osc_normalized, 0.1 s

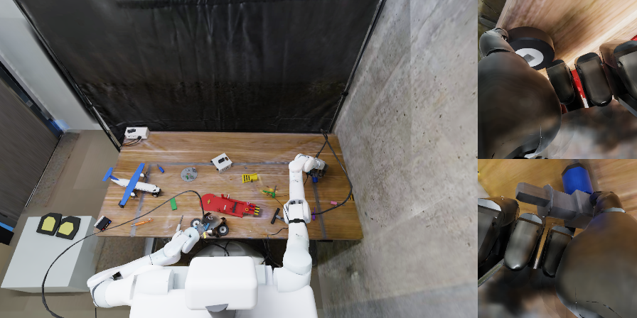R 659 -523 53, -17 -7 -98, -40 92 0, 27, tips -27 -143 238, -27 -181 240, -7 -144 142, 13 -146 138, 32 -150 128. L 331 37 15, -7 -24 -97, 97 -26 0, 60, tips -39 135 234, -41 209 235, -12 152 144, 5 158 133, 24 162 123. Camera -106 -29 1373, 55 -2 -83, -2 -100 2

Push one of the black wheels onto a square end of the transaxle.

[0.003, -0.006, 0.015, -0.007, -0.004, 0.002, 1.00, 0.000, 0.000, 0.000, 0.000, 0.000, 0.000, 0.000, 0.000, 0.000, 0.000, 0.000, 0.000, 0.000, 0.000, 0.000, 0.002, 0.000, 0.014, 0.000, 0.000, 0.000, 0.65, 0.000, 0.000, 0.000, 0.000, 0.000, 0.000, 0.000, 0.000, 0.000, 0.000, 0.000, 0.000, 0.000, 0.000, 0.000]
